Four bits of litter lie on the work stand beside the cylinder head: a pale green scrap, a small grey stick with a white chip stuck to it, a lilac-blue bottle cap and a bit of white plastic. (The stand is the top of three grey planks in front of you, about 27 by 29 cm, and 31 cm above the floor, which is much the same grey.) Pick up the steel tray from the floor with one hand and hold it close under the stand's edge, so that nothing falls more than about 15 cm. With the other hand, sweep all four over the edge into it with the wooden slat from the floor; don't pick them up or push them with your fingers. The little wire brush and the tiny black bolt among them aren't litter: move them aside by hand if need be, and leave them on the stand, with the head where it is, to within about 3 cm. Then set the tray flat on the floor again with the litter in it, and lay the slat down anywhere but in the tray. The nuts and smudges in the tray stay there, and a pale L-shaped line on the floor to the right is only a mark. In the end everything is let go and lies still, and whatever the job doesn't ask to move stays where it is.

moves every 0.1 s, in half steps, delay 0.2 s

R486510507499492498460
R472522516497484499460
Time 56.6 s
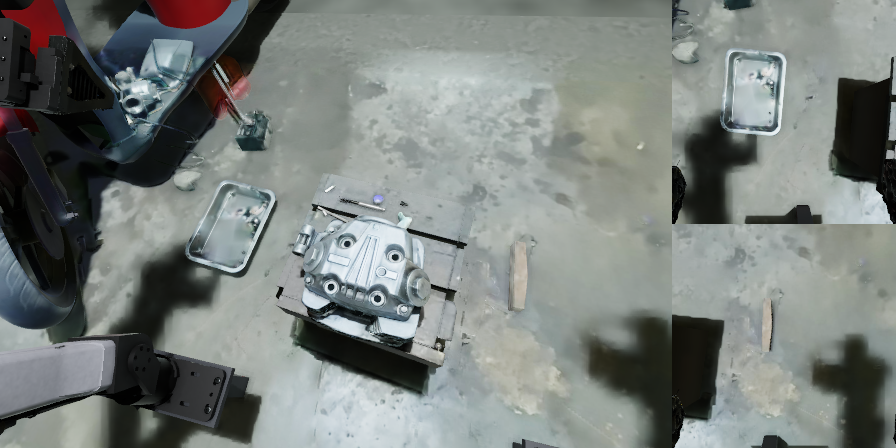C563 R594560287512588546597500474094 L419560326511588546597500477094

R451538527494472499460
R441542534495466496463
R450532530498470494472
R452532533500468493490
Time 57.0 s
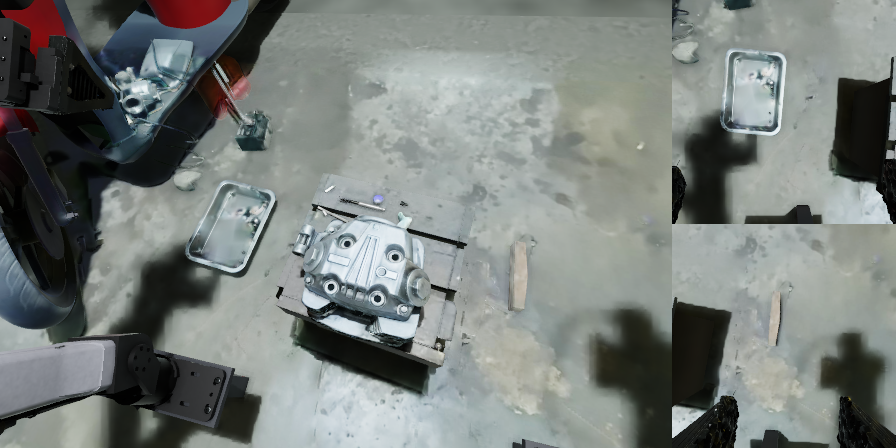C563 R588564289507590543598501482037 L419560326511588546597500477094

R452536536500466493500
R451536534498466494500
R446540538498464494500
R445544540497464492500
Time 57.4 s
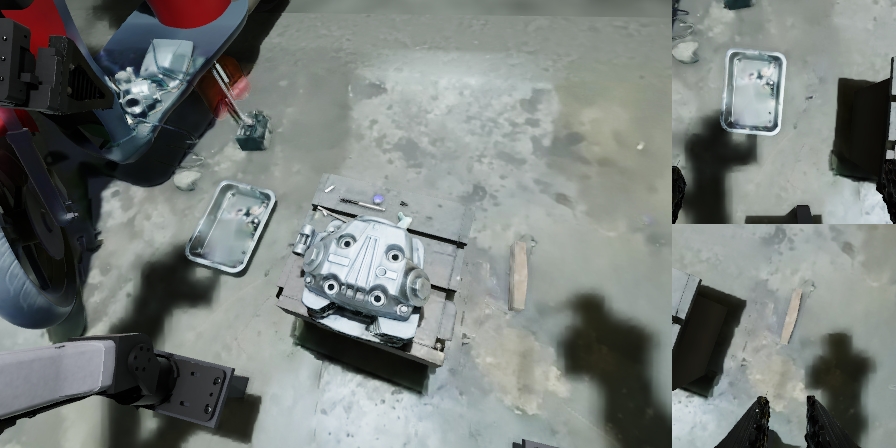C563 R579571293500591541600500500019 L419560326511588546597500477094

R449544538496466493500
R447546539496464493500
R445546540497462495500
R447544537497464495500
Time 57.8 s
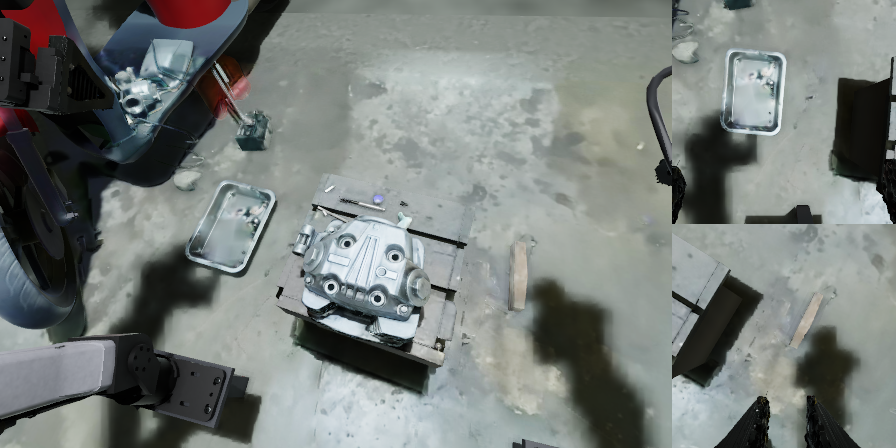C563 R569578299494592538598498520019 L419560326511588546597500477094

R445546536497464495500
R440548539497462495500
R442544535498464497500
R439548535496462498500
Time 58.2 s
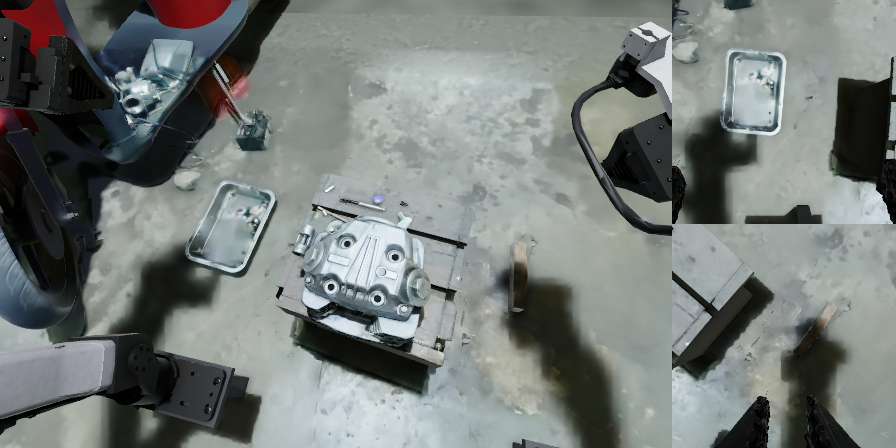C563 R562584303490594534593497535019 L419560326511588546597500477094

R436548534494460499500
R439546530494462499500
R434546534494460499500
R431538538497458499500
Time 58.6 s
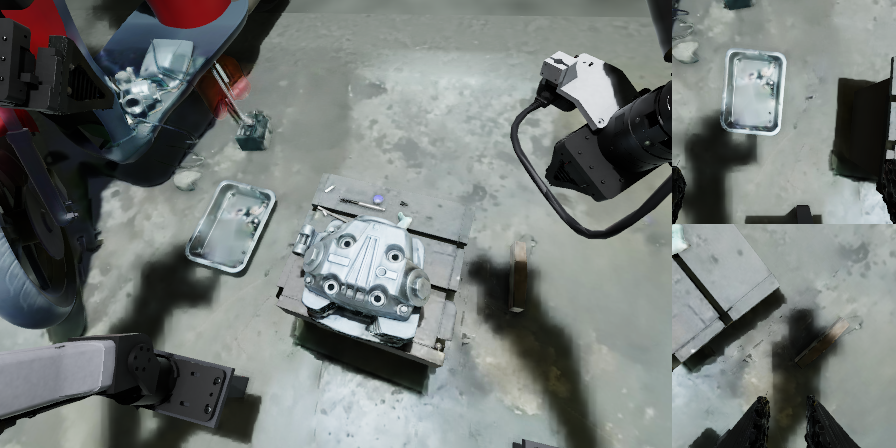C563 R553592308487595528586496552019 L419560326511588546597500477094

R434530538498462501500
R432528542499460503500
R429530541499458503500
R432528539499462503500
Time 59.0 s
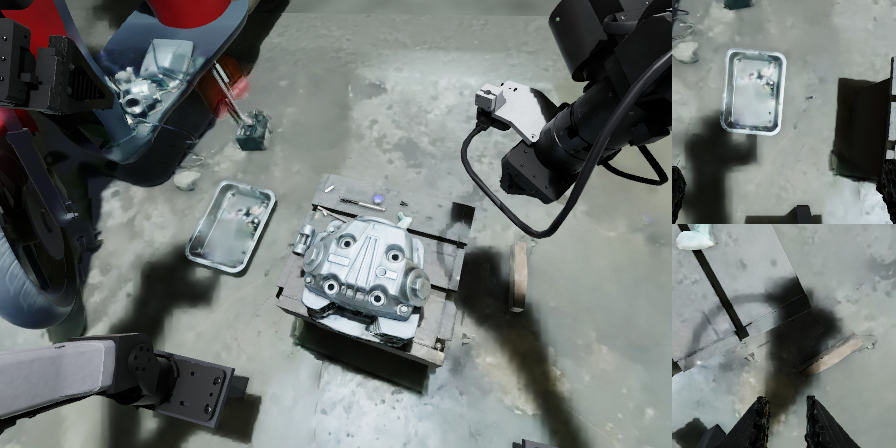C563 R544601313485597520575498567019 L419560326511588546597500477094

R430534536497458502500
R429538534495456503500
R439530528497462502500
R441538519495468503500
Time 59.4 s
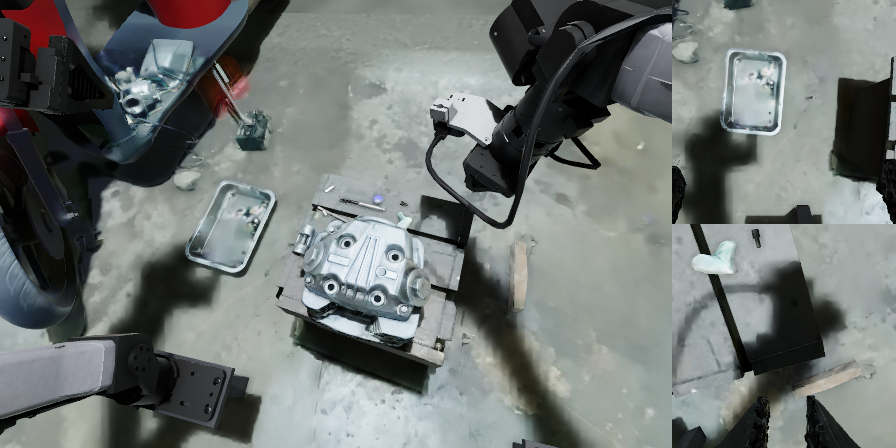C563 R534608320482597514559499581019 L419560326511588546597500477094

R440542515495474503500
R452528514498480504500
R454534513499488506500
R459532510501492504500
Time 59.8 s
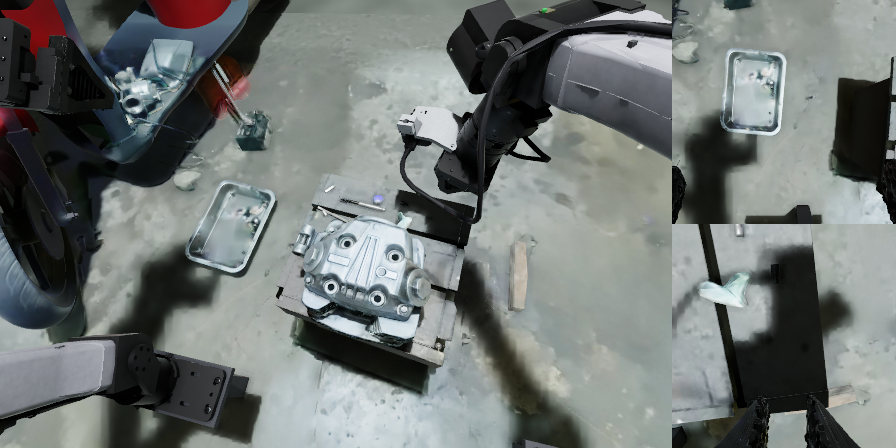C563 R528615322481598510549501587019 L419560326511588546597500477094

R458536513502494506500
R462536508499496506500
R469538504
R476536499495500503500
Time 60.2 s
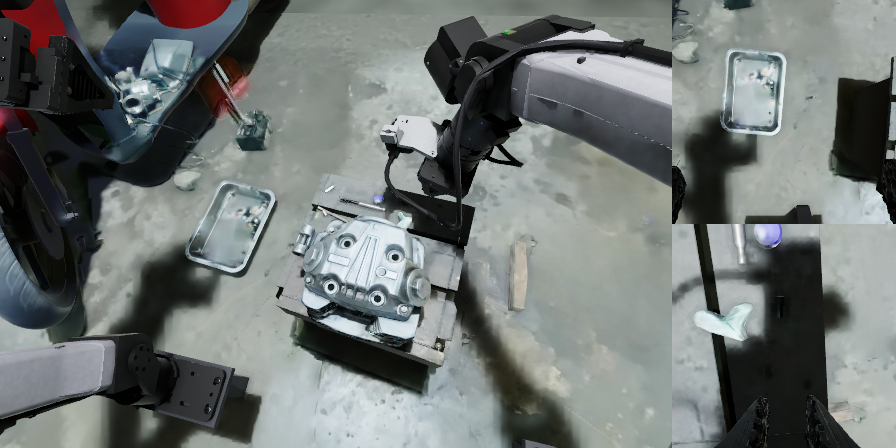C563 R523619324480597511545499589019 L419560326511588546597500477094

R478534495495500503500
R480534491492500503500
R481536489492500503500
R482536488491502501500
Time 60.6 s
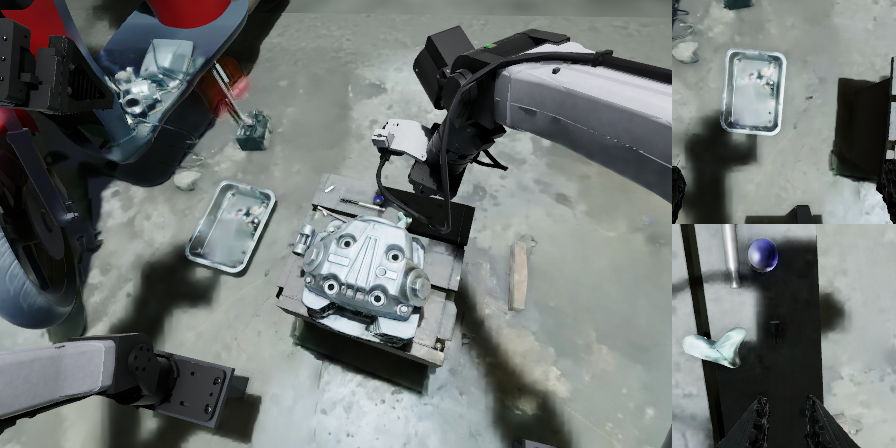C563 R520622326480597512544498590019 L419560326511588546597500477094

R482536488491502501500
R484532487491502501500
R488528486491500501500
R493524486491500501500
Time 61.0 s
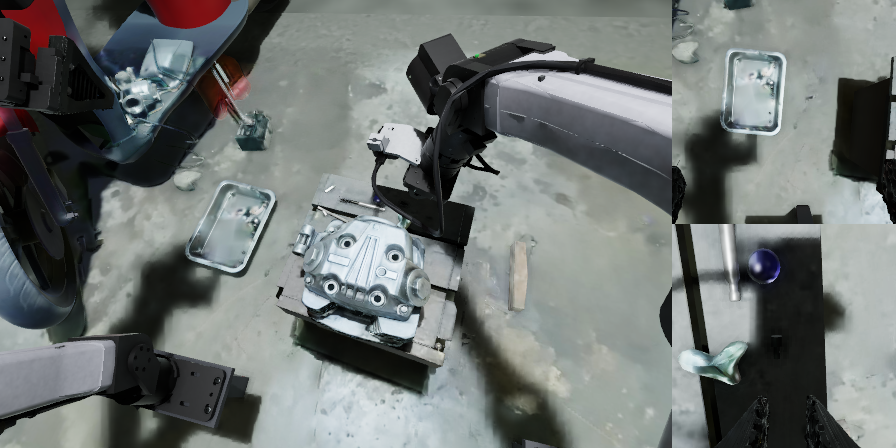C563 R518624327479597513544498590019 L419560326511588546597500477094

R493522486491500501500
R495522484491500501500
R495522484491500501500
R495522484491500501500
R495522484491500501500
R495522484491500501500
R495518484491500501500
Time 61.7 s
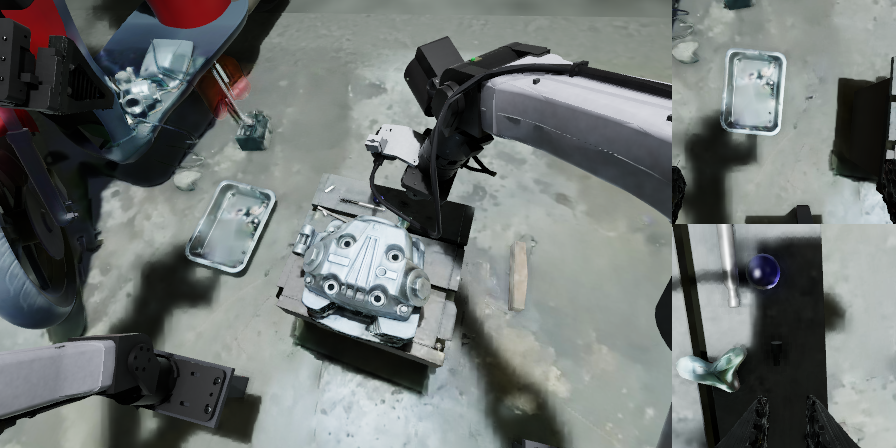C563 R518625327479597513544498590019 L419560326511588546597500477094

R494514487491500501500
R492514488492500503500
R492514488492500503500
R492510488494500502500
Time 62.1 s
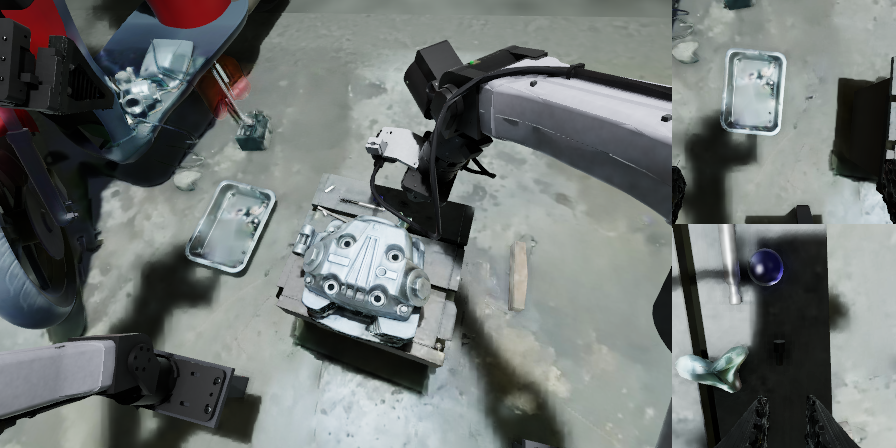C563 R518626326480597512544498590019 L419560326511588546597500477094

R492510488494500502500
R492510488494500502500
R492510488494500502500
R493510490494500502500
R492510488494500502500
R495510489494500502500
R496508491494502502500
R496508491494502502500
R496508491
R496510491
R496508491
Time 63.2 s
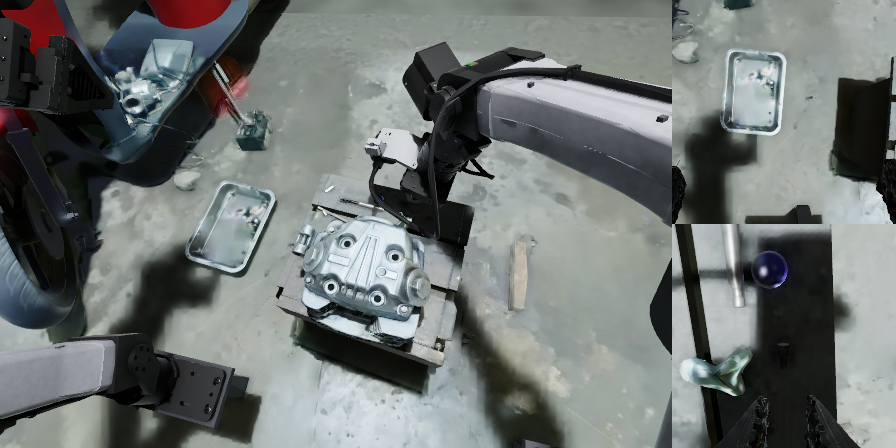C563 R518626326479597511545499589019 L419560326511588546597500477094

R497508492
R497506492
R497506492
R496510493493492500500
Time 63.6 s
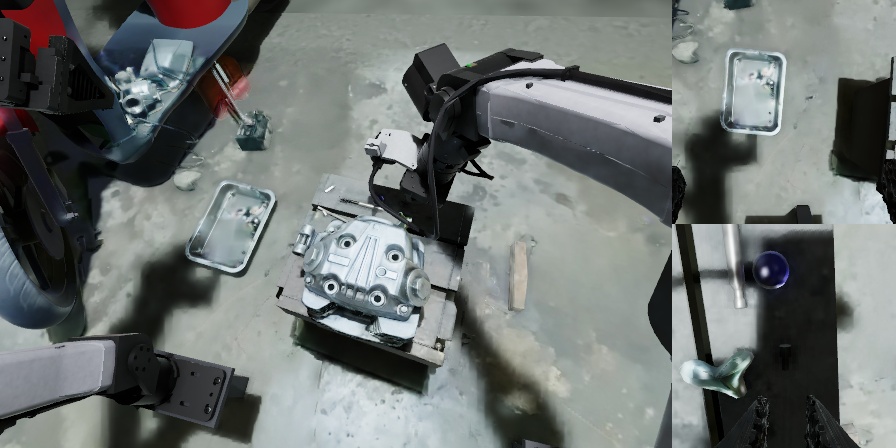C563 R518627326479597511545500589019 L419560326511588546597500477094

R492516495489486502500
R492514498489484502500
R491506501491480504500
R494498502491476504500
R496496501491478504500
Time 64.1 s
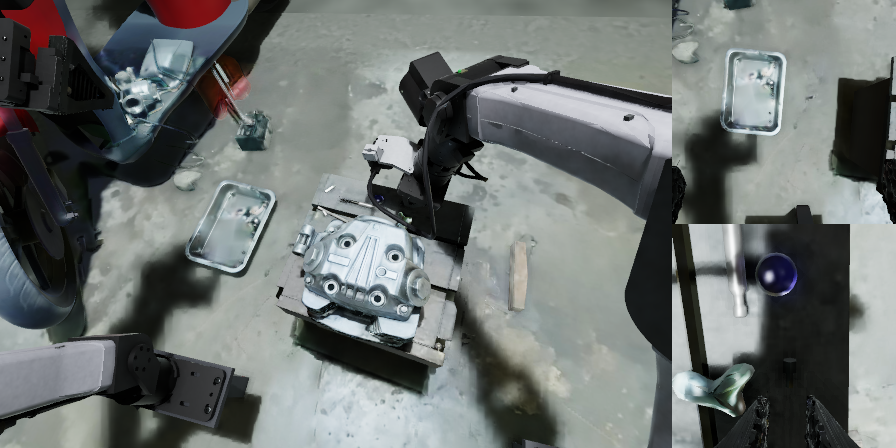C563 R516631326478597506541504591019 L419560326511588546597500477094

R499502496491480504500
R502504489488482503500
R505506492489486502500
R505506497492490503500
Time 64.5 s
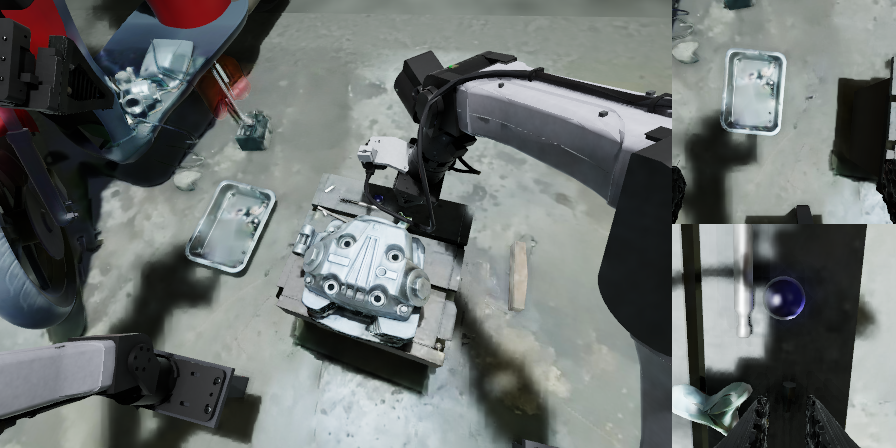C563 R514632327476597502533506594019 L419560326511588546597500477094

R508506495494494502500
R508506495496496501500
R509510496
R509514496
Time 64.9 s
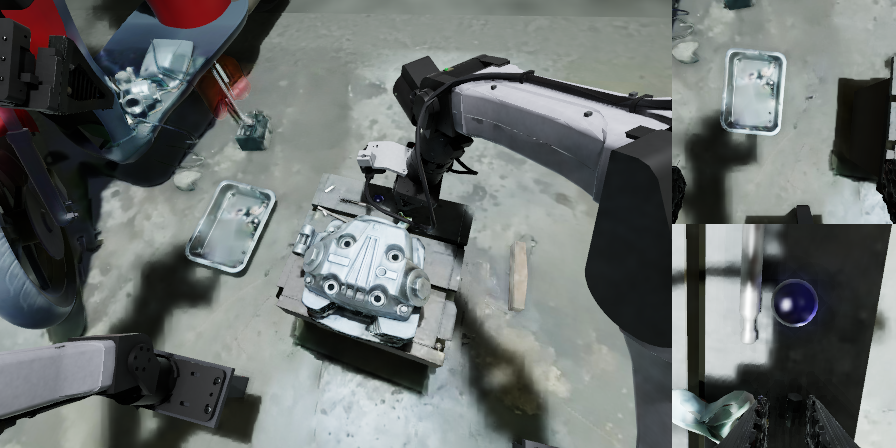C563 R514634327475597499530508595019 L419560326511588546597500477094

R509518496
R509524496
R509524496
R508528495
R500500500500500500500
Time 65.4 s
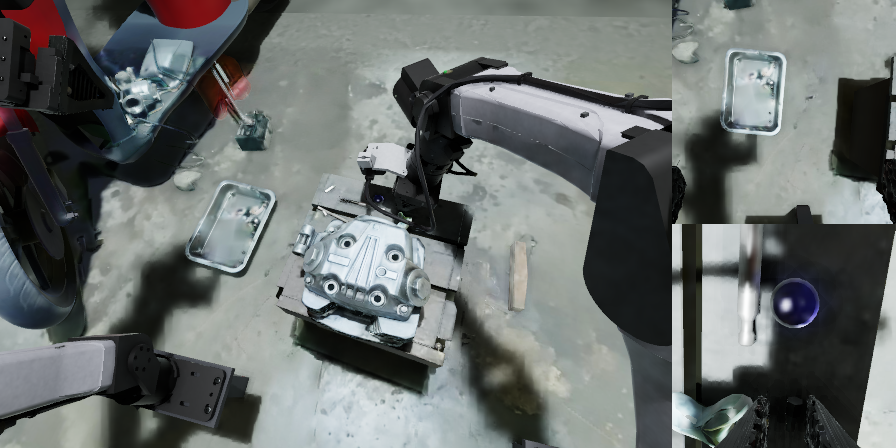C563 R514635327475597499530509595019 L419560326511588546597500477094

hold
R502500499
R506498501
R506496501
R506494501
R507492500
R506492501
R506492501500500500487
R506492501500500500487
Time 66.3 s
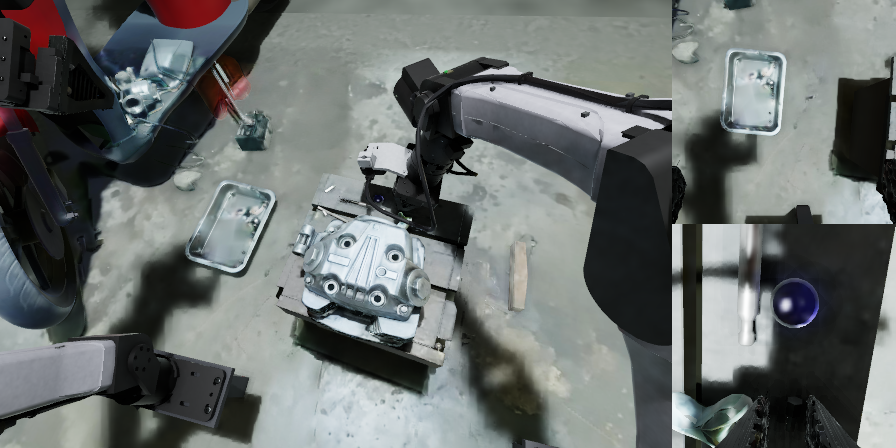C563 R514635327475597499530509595019 L419560326511588546597500477094

R506492501500500500495
R506492501
R506492501
R506492501
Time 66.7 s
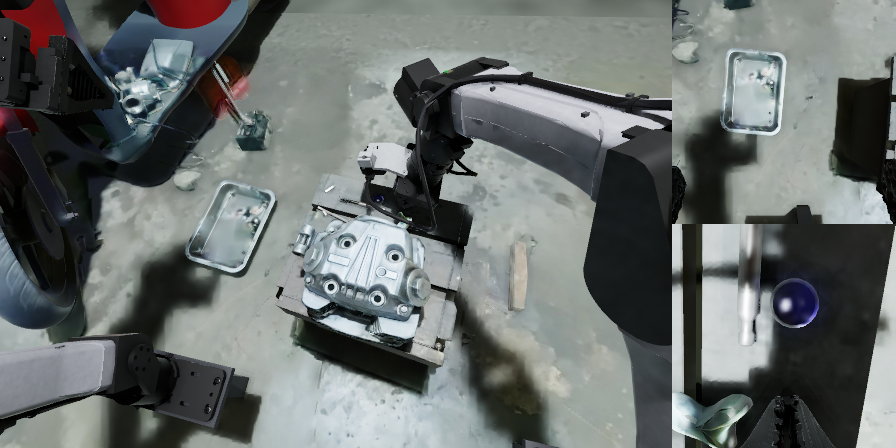C563 R514635327475597499530509595006 L419560326511588546597500477094

R504492502500500500506
R503492501
R503492501
R503492501
R503492501
R503492501
R503492501
R502492499
R500492500
R501492502
R500492500
R501494502
R502494499
R502494499
R502494499
R502494499
R502494499
R503494501
R501494502
R499494503
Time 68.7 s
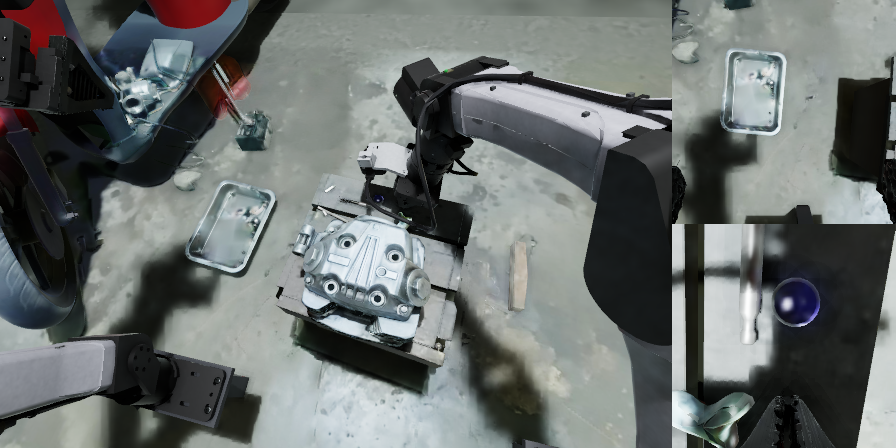C563 R514634327475597499530509595006 L419560326511588546597500477094

R499496503
R499496503
R501496502
R501496502
R501496502
R501474502
R503452501
R532448494
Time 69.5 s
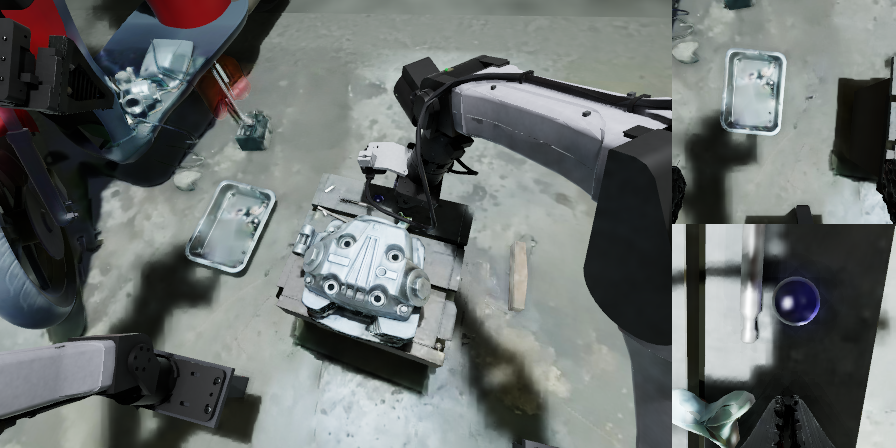C563 R514634327475597498530509595006 L419560326511588546597500477094

R558452483
R556464480
R564476473500500500500
R561488470
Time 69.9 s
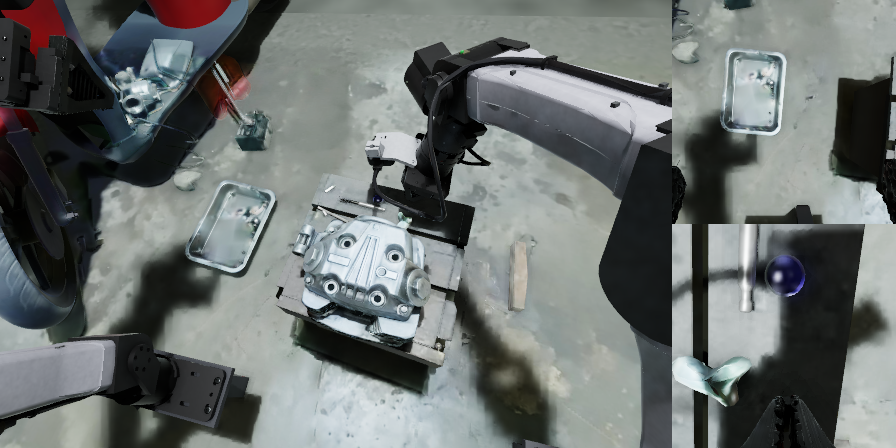C563 R521628327475597499532509594006 L419560326511588546597500477094

R564496466
R558500476501498502500
R548502486
R531506489505496504500
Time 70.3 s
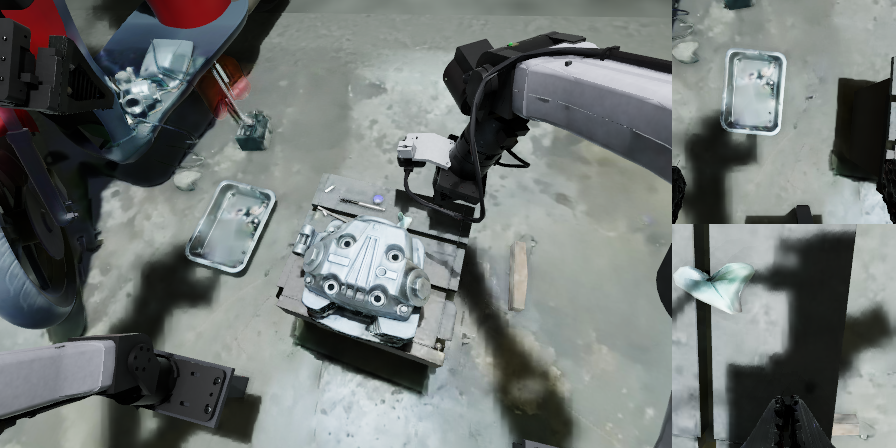C563 R531628323476597497533512594006 L419560326511588546597500477094

R516504495508494505500
R503506501509494503500
R496506505509496503500
R494506506509498503500
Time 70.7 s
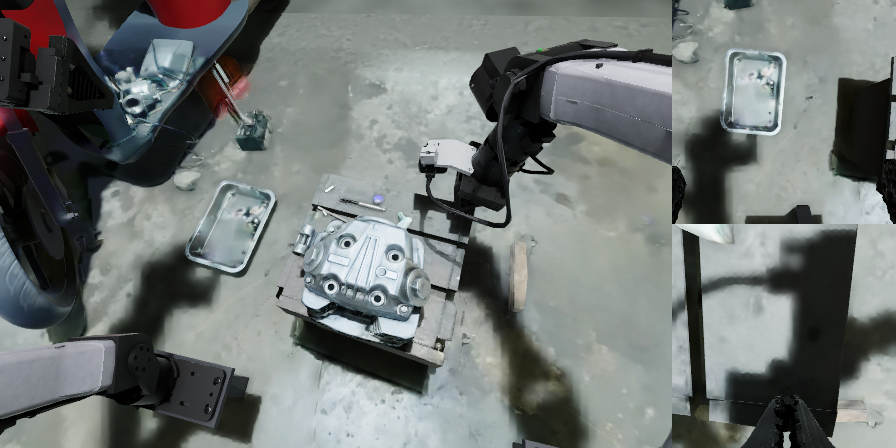C563 R536630320476597495533513594006 L419560326511588546597500477094

R493506504509498503500
R494510502508498505500
R494512502507498503500
R495512503507498503500
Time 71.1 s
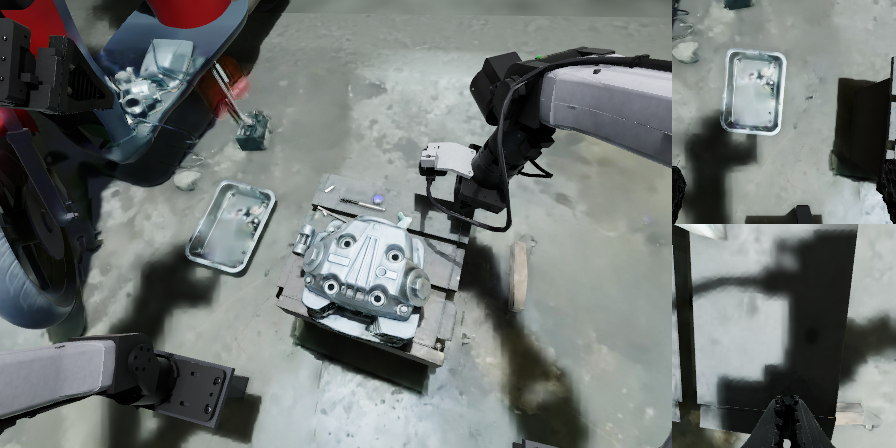C563 R536632321476597496533512594006 L419560326511588546597500477094

R495510503507498503500
R494508502505498504500
R496506501
R494506499
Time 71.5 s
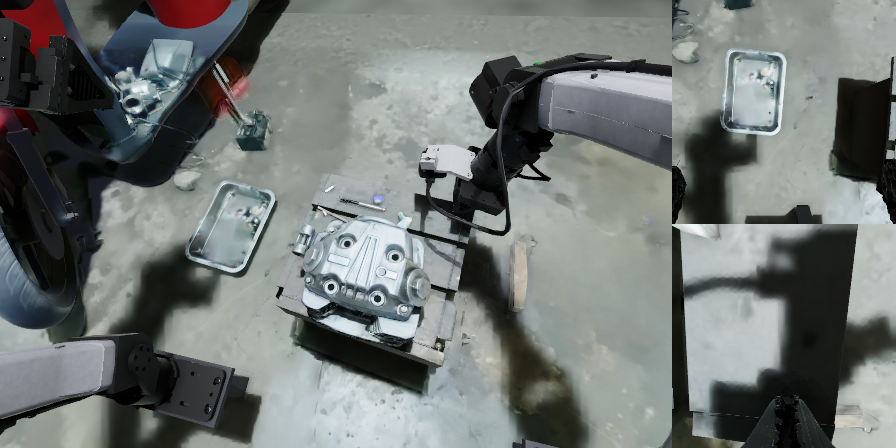C563 R536633321476597497533511594006 L419560326511588546597500477094

R494506499
R496506498
R496504498
R496506498
R496506498
R496506498
R496504498
R496506498
R497502499
hold
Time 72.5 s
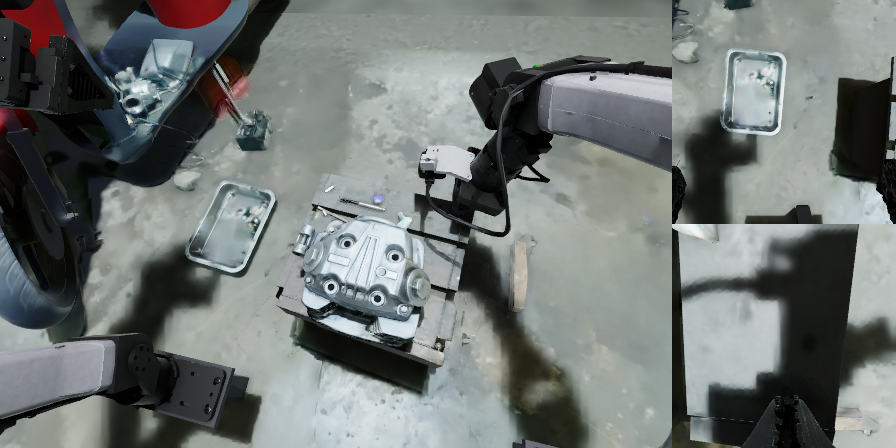C563 R536634321475597497532511594006 L419560326511588546597500477094

hold
hold
R497500499503498501514
R497500499503498501514
R498496501503500501510
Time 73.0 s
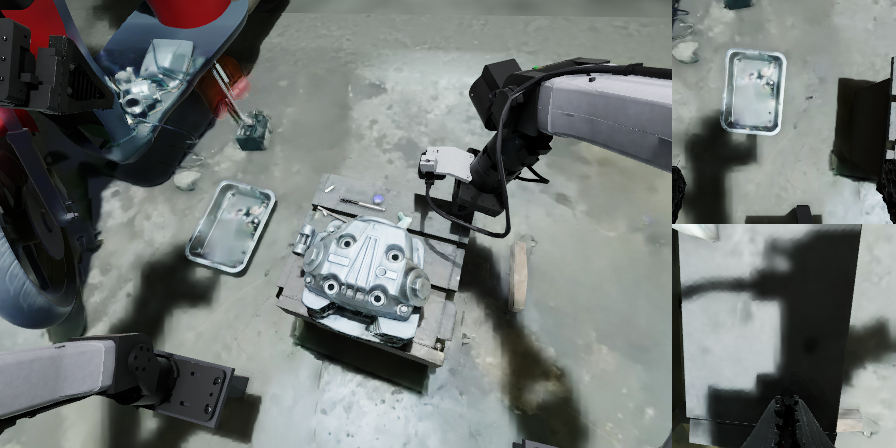C563 R536634321475597497532511594010 L419560326511588546597500477094

R498496501
R498496501
R498496501
R498470501
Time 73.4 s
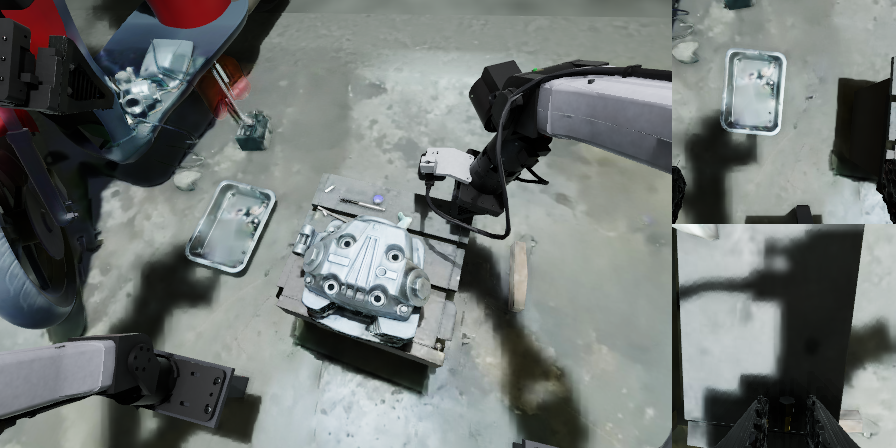C563 R536635321475597498532511594019 L419560326511588546597500477094

R497448499
R482428502
R466414506503502498500
R441430508503502493500
R417456501502504489500
R414478496499506484500
